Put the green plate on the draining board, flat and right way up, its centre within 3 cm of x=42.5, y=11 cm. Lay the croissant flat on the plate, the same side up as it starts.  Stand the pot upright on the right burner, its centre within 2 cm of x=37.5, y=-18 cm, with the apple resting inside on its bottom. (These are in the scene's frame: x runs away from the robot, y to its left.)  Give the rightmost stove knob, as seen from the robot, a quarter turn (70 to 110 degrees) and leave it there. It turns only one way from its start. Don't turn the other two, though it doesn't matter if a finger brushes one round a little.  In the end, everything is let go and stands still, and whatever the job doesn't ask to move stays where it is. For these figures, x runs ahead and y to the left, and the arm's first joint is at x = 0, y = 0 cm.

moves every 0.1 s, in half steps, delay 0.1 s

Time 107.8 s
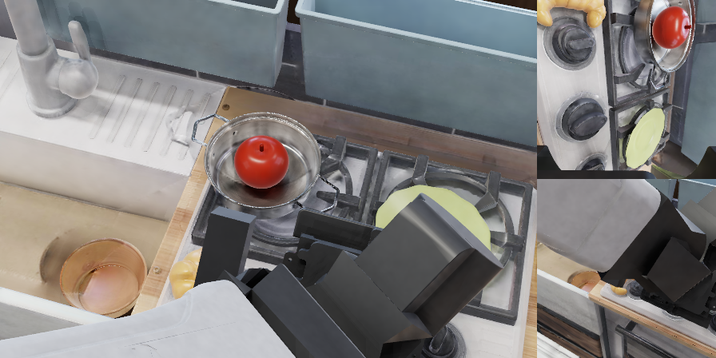C556 R528636313516573566522432570053

R512502503
R510502500
R509502498
R505502497
R503502495
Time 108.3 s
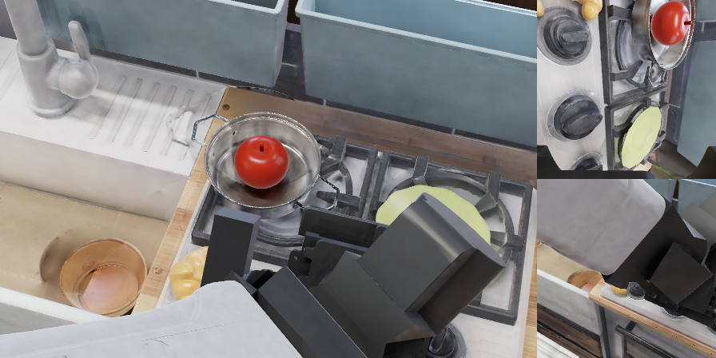C556 R529636314517572567520431570053

R501502496
R501502496
hold
hold
hold
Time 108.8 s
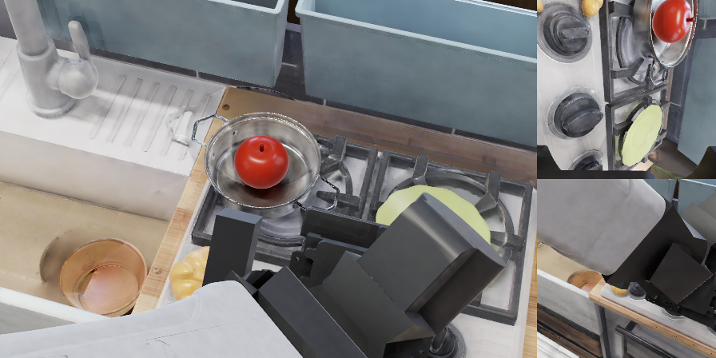C556 R530636314518573566520431570053

R500510502500500502467
R499516504500500502467
R502522509500500502480
R502520515
R507514522
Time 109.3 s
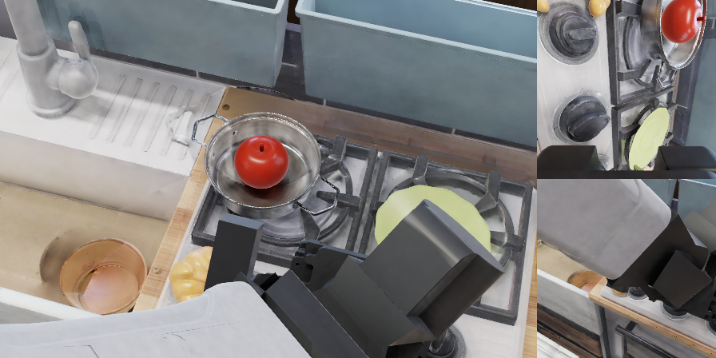C556 R529640314516574565521433571022

R506508524
R508502518505502497500
R510500517507502498500
R510500517504502499500
R506502516
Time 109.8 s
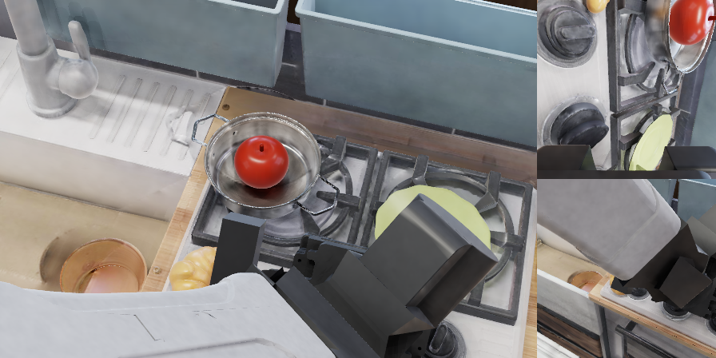C556 R530642316517574565520433571020

R506502518
R507498520504502499500
R510494519506504499500
R510490517507504498500
R509488513507504498500
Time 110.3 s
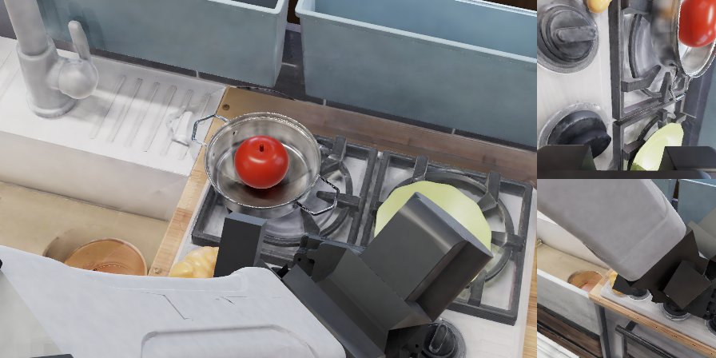C556 R530644318516574565520433572020

R507488512
R506490510
R504492509
R502494507
R503494505
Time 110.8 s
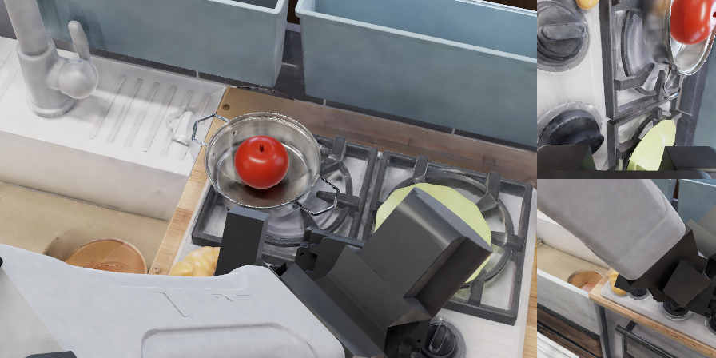C556 R531643319517573566520432570020

R503496505
R503496505
R503496505
R503496503
R503496505
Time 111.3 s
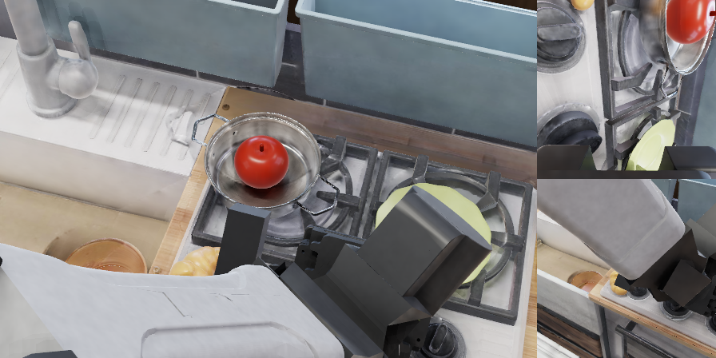C556 R531643319517573566521432570020

R503496505
R503496505
R503496505
R503496503
R503496505
R503496505500498498480
R503496505500498498480
R503494505500498498492
R498500500498498501494
R498502500498498501494
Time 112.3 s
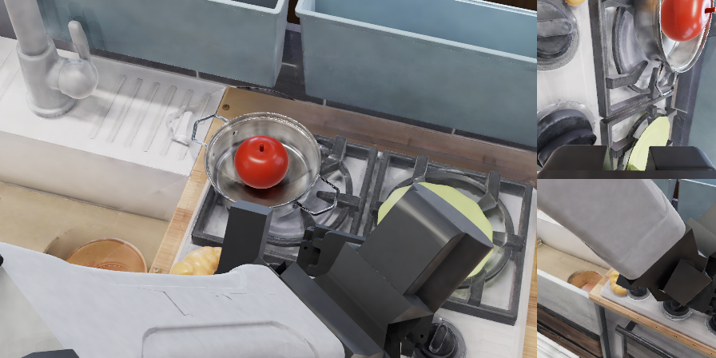C556 R532642320519572567521430569006

R497504497498498501494
R495500497
R495494497
R495484495500498502495
R495474495502498500495
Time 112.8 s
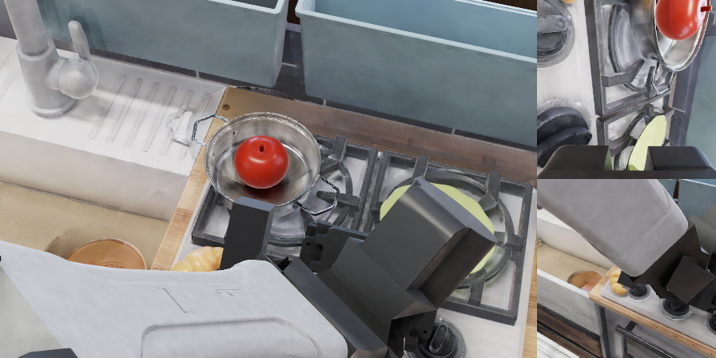C556 R532641320518572567520431569005

R492458490513500497495
R493444488524500494495
R489436487537498493496
R486442482543498494500
R487456493534496496500
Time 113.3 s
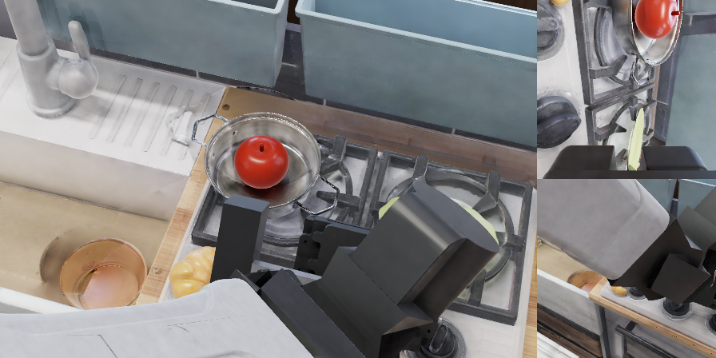C556 R531634317522564573518423562001

R492460506528496495500
R497466514522494495499
R496472509517496496499
R497478505513498497499
R497480503511498497499
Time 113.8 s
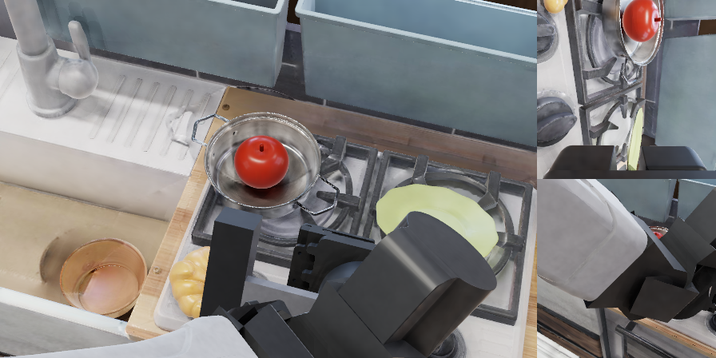C556 R531631318521558579516418555001

R498484501509500498499
R500488502507500498499
R500494500
hold
hold
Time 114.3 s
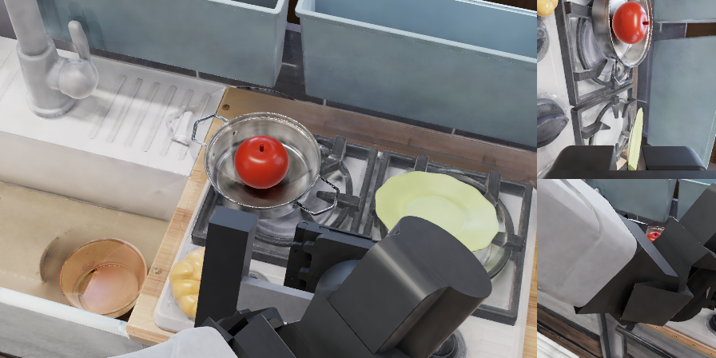C556 R531629318522554581515416552001

hold
hold
R488486499
R479472501502500500499
R452462501
R430472501499500506499
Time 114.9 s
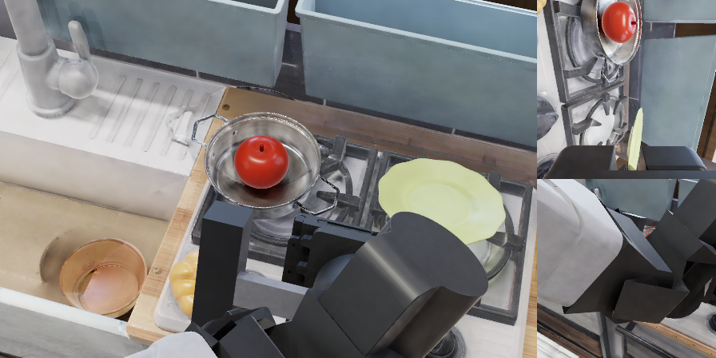C556 R529622319524549584511413548001

R433496496494502509499
R433518490491506512499
R431532487486512513499
R418530490489510512499
R443526488490512508499
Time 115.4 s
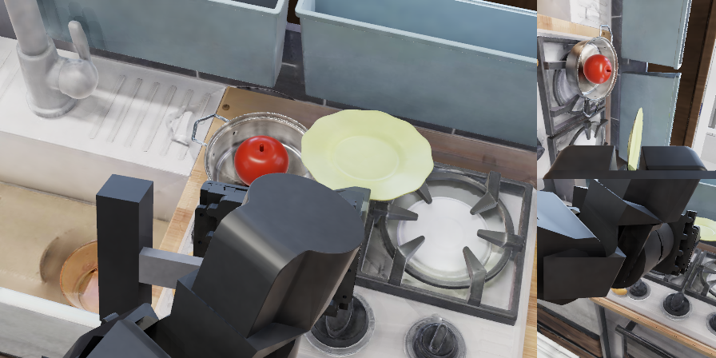C556 R511616322518544588508410543001

R452532484488518507499
R450542488488518507499
R432544491488516505499
R456540485489518503499
R465536485490522500499
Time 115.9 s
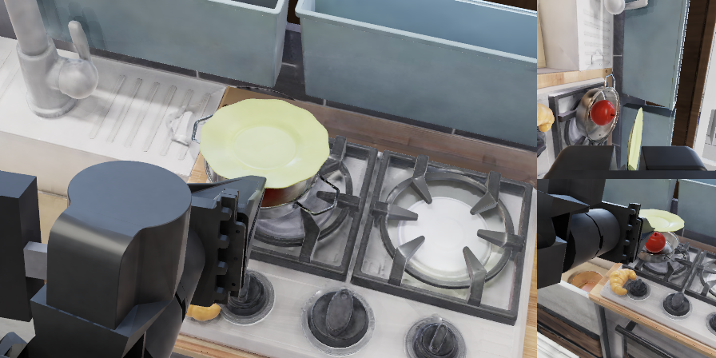C556 R494618325514544589509410543001

R464534487492524498499
R446536495495520497499
R468524494499522496499
R476516498503526495499
R471514501505526495499
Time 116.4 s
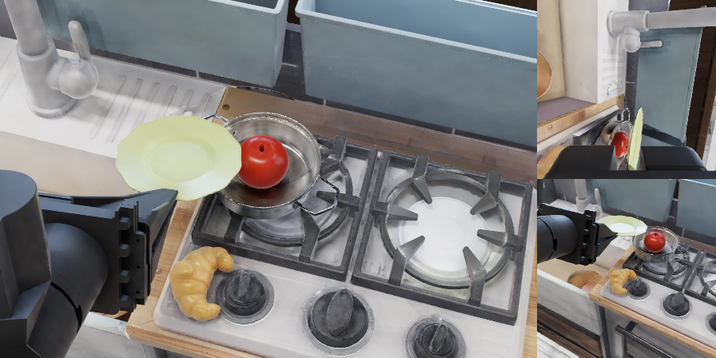C556 R481624325515547587509412546001

R449516506508520494499
R464506503509520496499
R468504504511522497499
R463504509513522497499
R442508517512518495499
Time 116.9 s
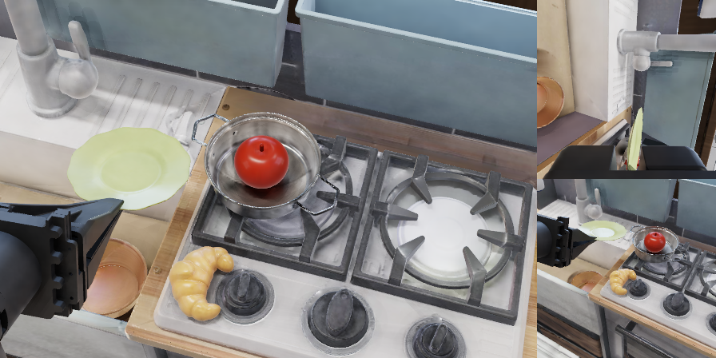C556 R468630326518547587508412546001

R454494518515516498499
R465488541523518499499
R469496558527518500499
R463514567523514499499
R489512571524510502499
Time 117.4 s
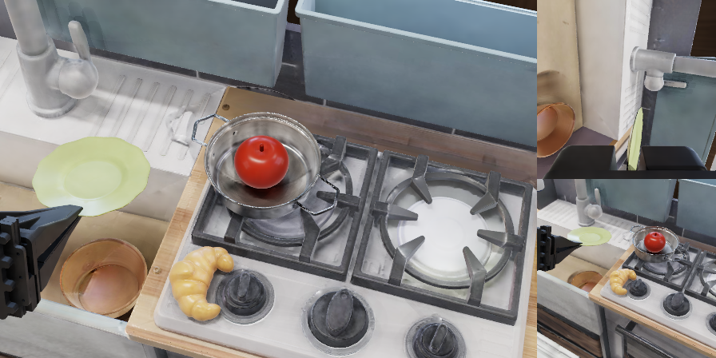C556 R460638331523545586505411545001

R516502576526508504499
R535498577526506502499
R526496568520500501499
R509498564516494500499
R502498560516490500499
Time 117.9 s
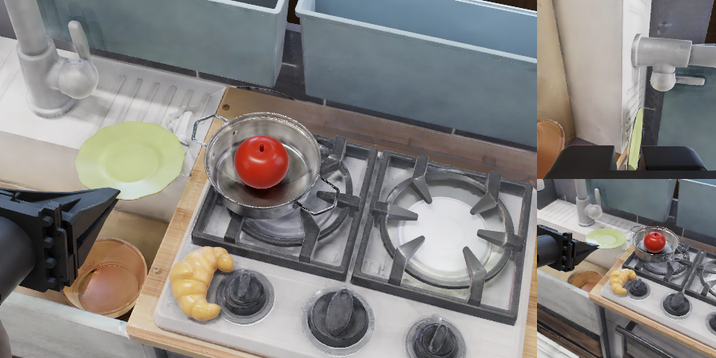C556 R467643342527537589509407536001

R503504556513492499499
R504506544509494496499
R499504539507494496499
R495504536505494497499
R496508532503496497499
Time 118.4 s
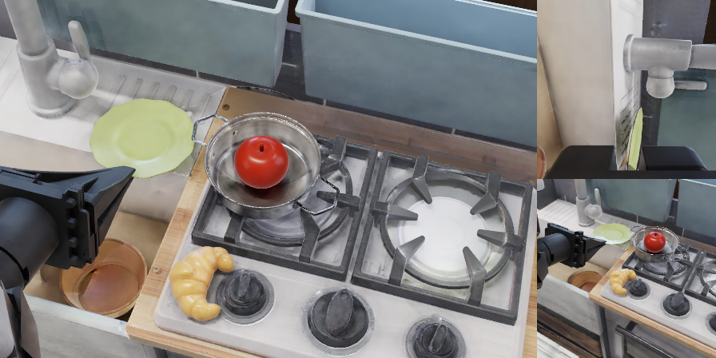C556 R469645347525534591510406532001

R497510528
R498516524
R500516525
R499514522
R498510518
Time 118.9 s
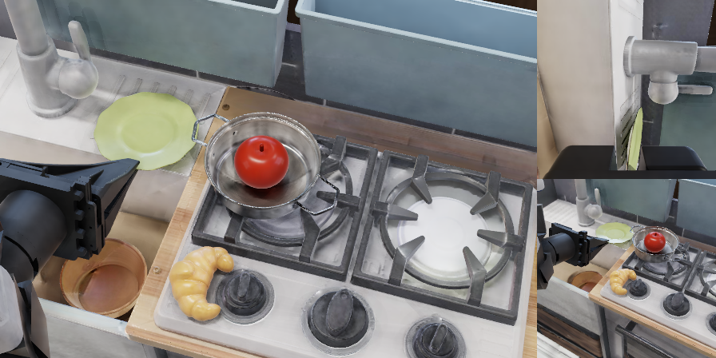C556 R469647350525533591510406532001

R497506514
R497508512
R497508512
R497508512
R498506508
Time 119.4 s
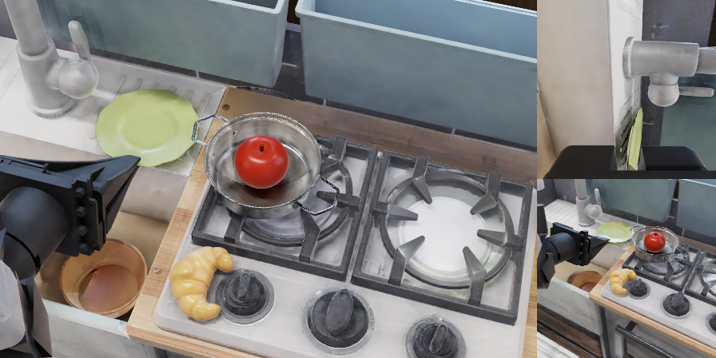C556 R469647351525533591509406531001

R499504504
hold
hold
hold
hold
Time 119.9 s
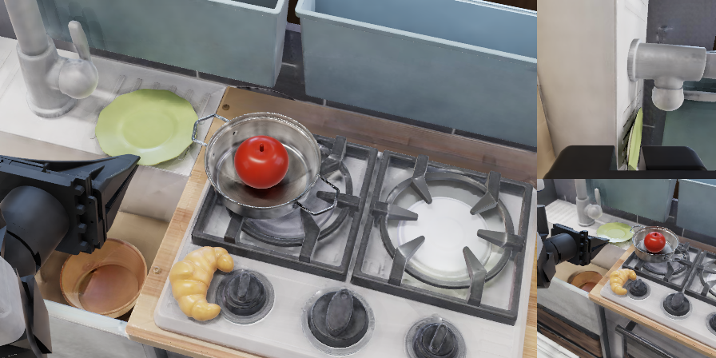C556 R469648351525533591507406532005

hold
R500500500500500500540
R500500500500500500540
R500500500500500500536
R500500500500500500514
R497496489
R495492478
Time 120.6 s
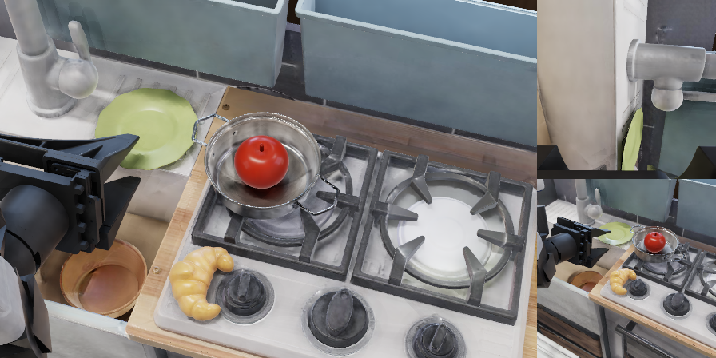C556 R469648351525533591507406532045

R494486468501508513500
R496480460502516525500
R500470457505526536500
R510476451502532542500
R521488439495536544500
R527496431489538545500
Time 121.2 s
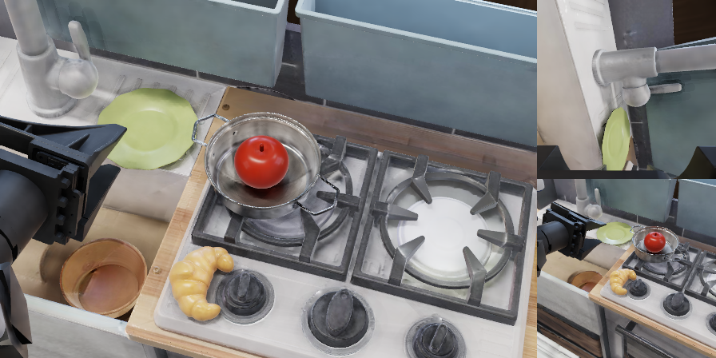C556 R466639348526532591531408523045

R531496423487538544500
R533494417485538544500
R536494414485538544500
R538492415485538544500
R538496421485540544500
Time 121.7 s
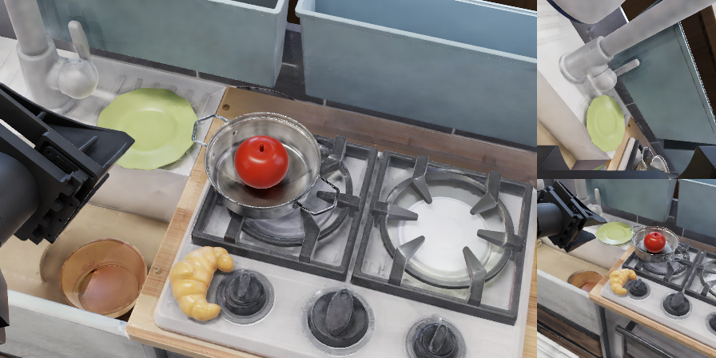C556 R469631339530540587561422515045

R534496428487538546500
R529502433487536546500
R524508436488534549500
R521514439488532549500
R519516441489530551500
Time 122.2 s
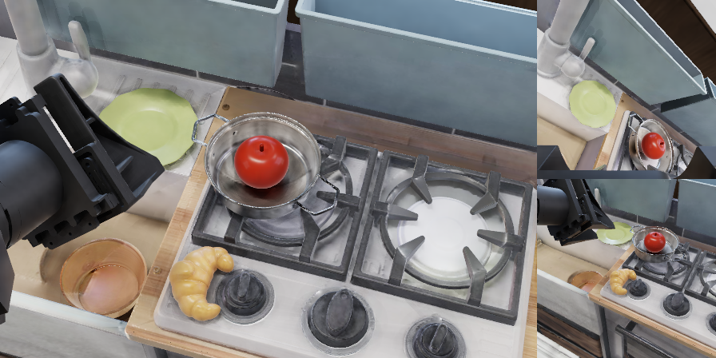C556 R476627331536550579582443499045

R519518441491530551500
R516518442495528552500
R513522446496526550500
R510524451497522547500
R502526457494518540500
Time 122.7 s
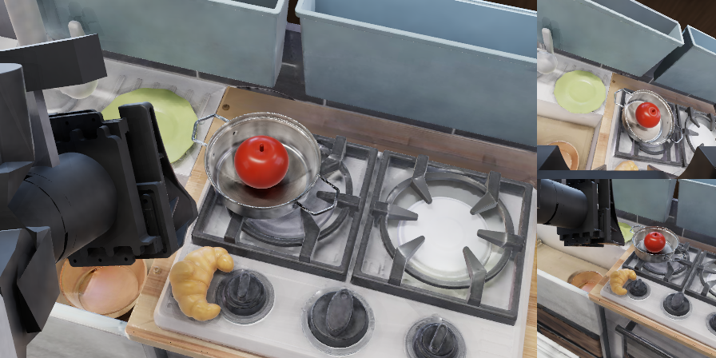C556 R482628323535560572593471479045

R497528462494518540500
R494530468494518540500
R495526470497518538500
R491524477498516534500
R486526482498514533500
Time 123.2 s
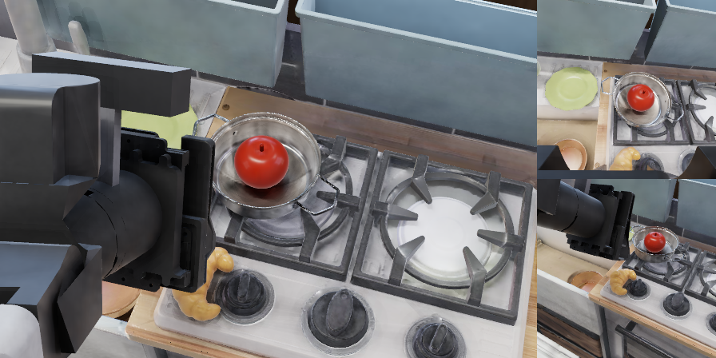C556 R484631321531565569594488469045

R485526484497512528500
R488524483495508521500
R488522483494506515500
R490518483493504511500
R490518481494502509500
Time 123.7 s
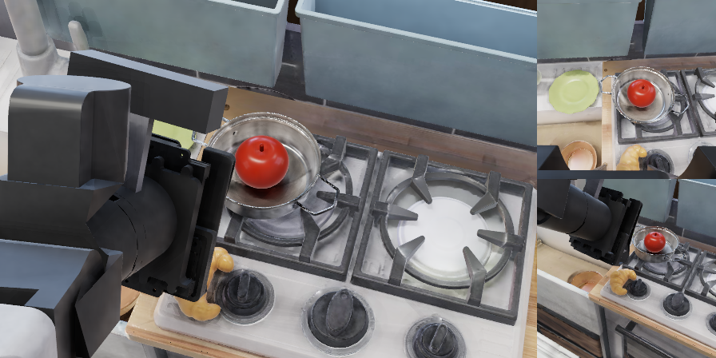C556 R483632321527567569594498465045

R492518482492502506500
R494518482493502504500
R497516481493502504500
R496516483493502502500
R498512485
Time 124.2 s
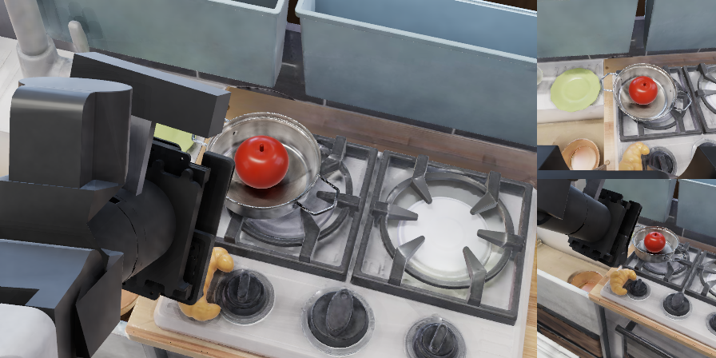C556 R483633320526569568593500464045

R499508489
hold
hold
R501496502
R501496502
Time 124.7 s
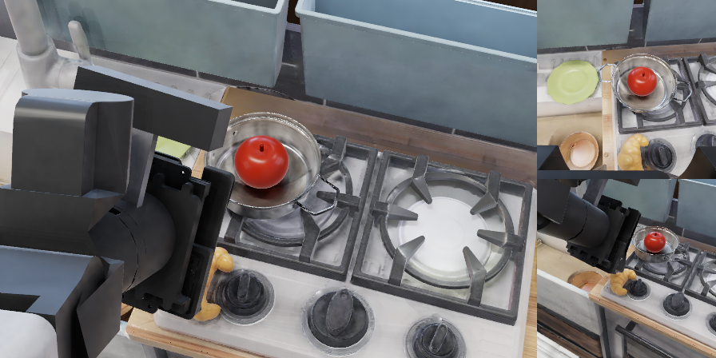C556 R482635318526570566593500464045

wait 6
R502510507
R506524510
R509536515
R512538519
R513528524
R510516527509498498500
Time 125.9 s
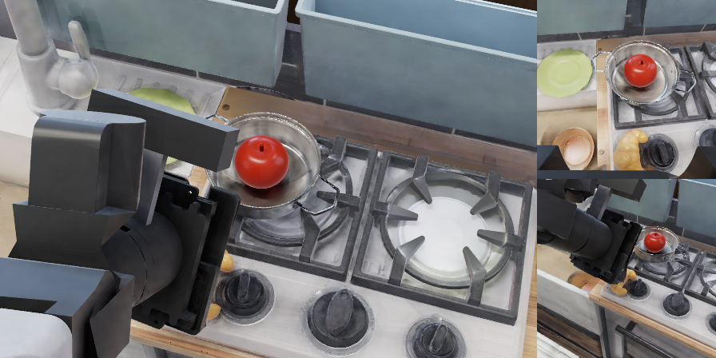C556 R483642317526573563593499463045

R508510527511496499500
R506508524509496498500
R505510520507496498500
R503510519505498497500
R504508516
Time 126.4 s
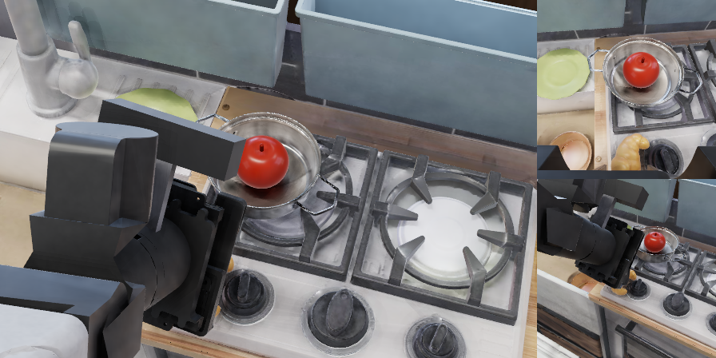C556 R484645319526571565593500463045

R504508516
R505508514
R503506513
R503504511
R503500513
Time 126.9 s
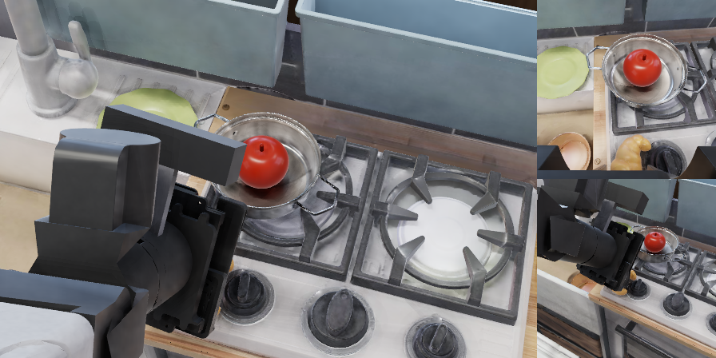C556 R484646320526571565593500463045

R503500511
R502502509
R502502509
R502500507
R503500505
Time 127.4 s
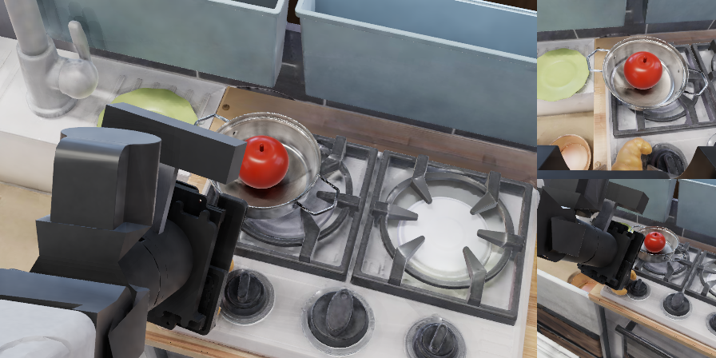C556 R484646320526570566593500463045

hold
hold
hold
hold
hold
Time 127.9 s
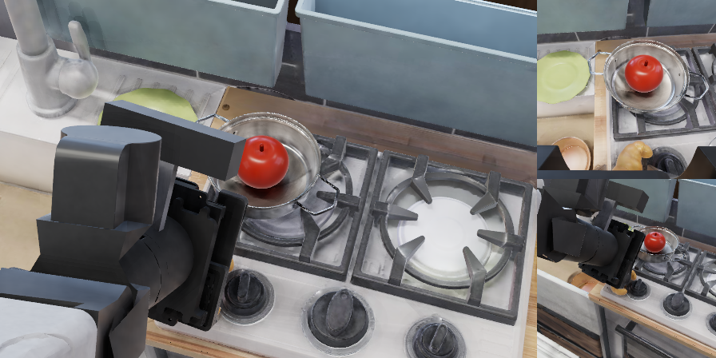C556 R484646321526570567593499464045

R500502498500500502471
R500500498500500502471
R500500500500500502485
R500500500500500500487
R500500500500500500487
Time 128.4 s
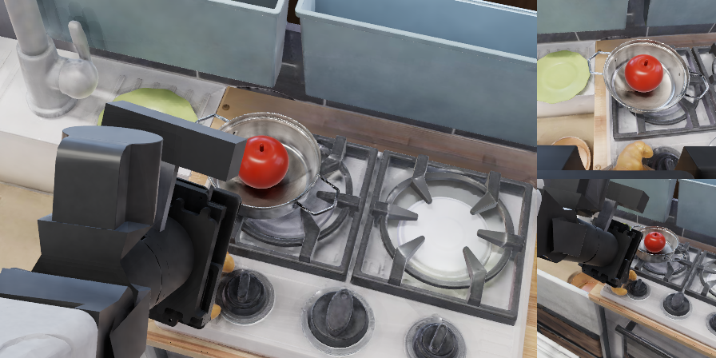C556 R484646321526570567593500464030

R500500500500500500487
R500488500
R500474500
R495452505
R489430512
R471414544
R452412569
R450438576
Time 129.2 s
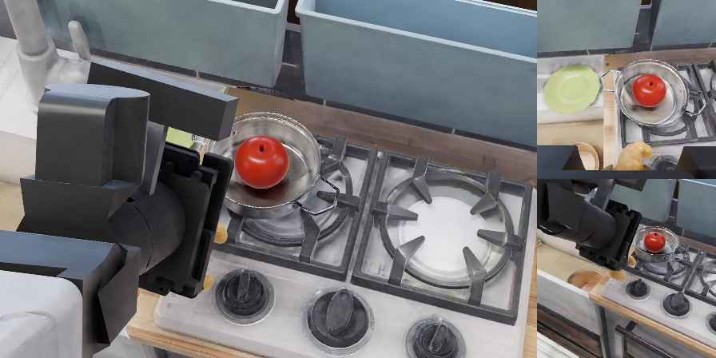C556 R480635328523568570595501468030

R462470569494508501490
R473490561492512498490
R485494537494512499490
R486494548499510498490
R489496561501510496490
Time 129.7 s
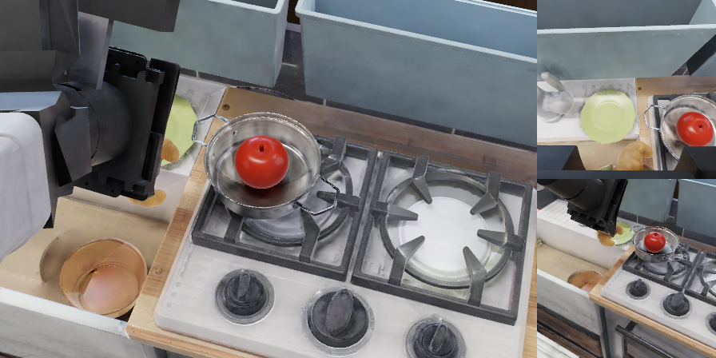C556 R473633340522571567595501469030

R484502583501508496490
R488494567505508497490
R491496570511508499490
R494498575513508497490
R492504582511508497490
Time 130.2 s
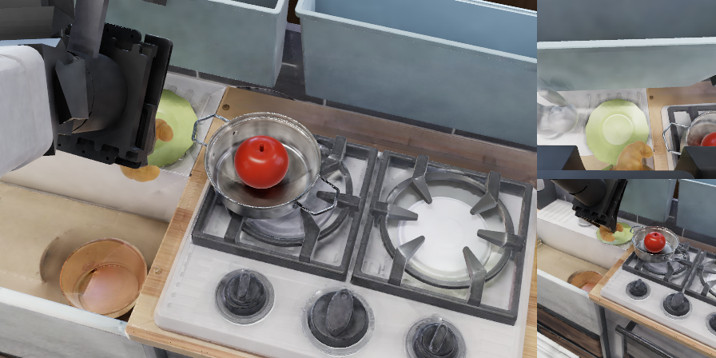C556 R470640352523574563595499468030

R493496570513506497490
R494494558513506497490
R496494550515506498490
R497500547513506497490
R497496538511506499490
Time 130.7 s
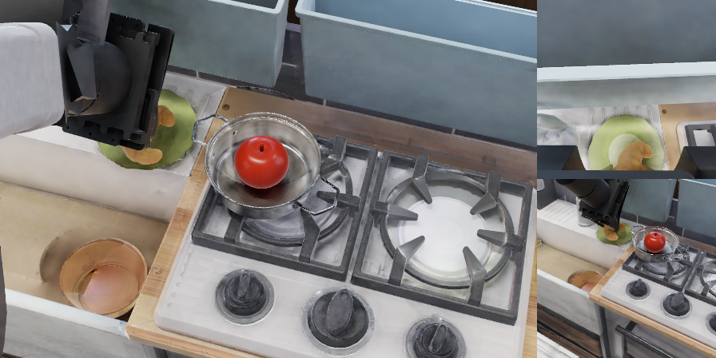C556 R470645358523574564595499468030

R498492534511506499490
R498488534513506499490
R498490533513506499490
R499490531511506499490
R498494526511506499490
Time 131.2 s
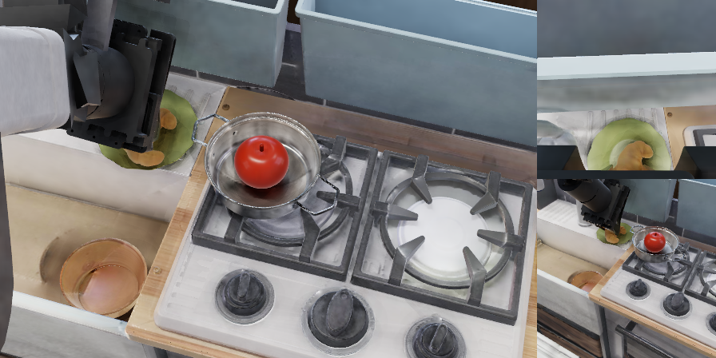C556 R470647359523573564595499468030

R498498524509506498490
R499496522509506498490
R500496518509506498490
R501494515507506498490
R499494512505506497490
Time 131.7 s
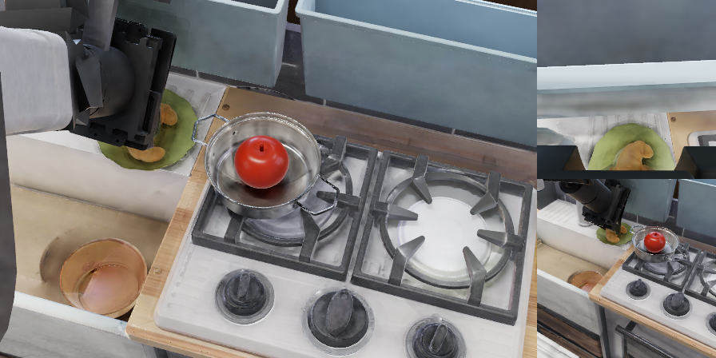C556 R469647361523571566595500468030

R500496510505506497490
R500496510505506497490
R500496510504504499490
R498494508
R499494506
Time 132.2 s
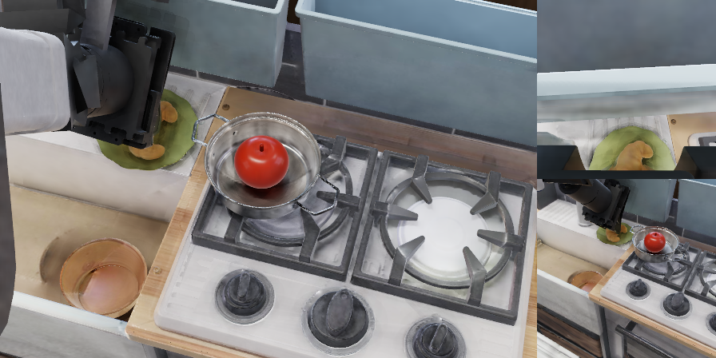C556 R470648362525570567594500466030

R499496504
R499496504
R499496504
R499496504
R499496504
R499496504
R499496504
hold
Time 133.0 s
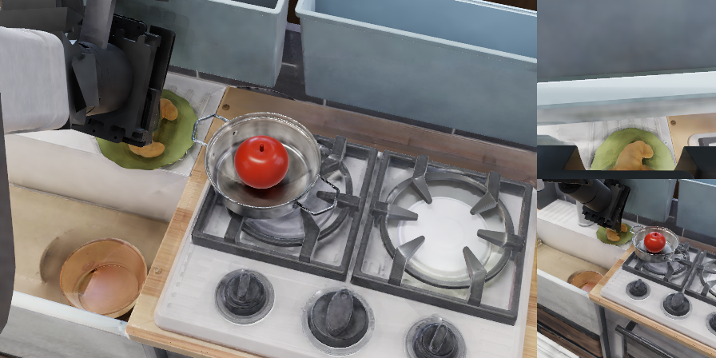C556 R470647362525570567594500465030

hold
hold
hold
hold
R500502498498500500514
R500502498498500500512
